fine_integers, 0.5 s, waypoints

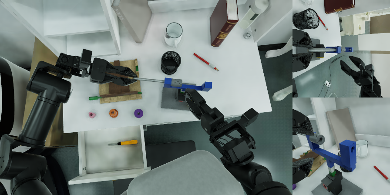R 351 -130 236, 79 39 -47, -45 -15 -88, 52. L 438 62 230, -20 -92 -34, -98 21 0, 9. Camera 201 41 1003, 20 -2 -98, -10 -99 0
35082,-12980,23618,-17649,11778,-6343,5204,43822,6225,23002,12711,-15744,8939,948

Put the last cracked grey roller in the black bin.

37034,-11551,25342,-15454,13600,-4624,5250,43798,6168,23021,12803,-15701,8983,0
